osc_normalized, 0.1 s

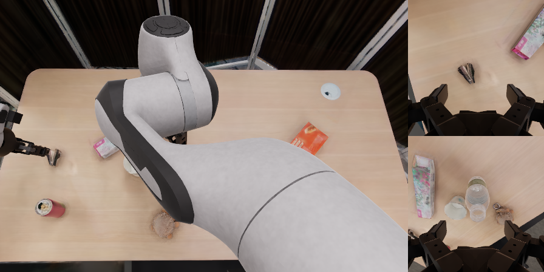R 443 8 267, -15 16 -98, -73 -69 0, 85. L 473 389 169, 20 -7 -98, -32 -95 0, 85. Camera 191 -74 890, 37 -4 -93, -7 -100 2

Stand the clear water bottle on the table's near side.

[-0.005, -0.007, 0.002, 0.000, 0.000, 0.000, -1.00, 0.000, 0.000, 0.000, 0.000, 0.000, 0.000, -1.00]
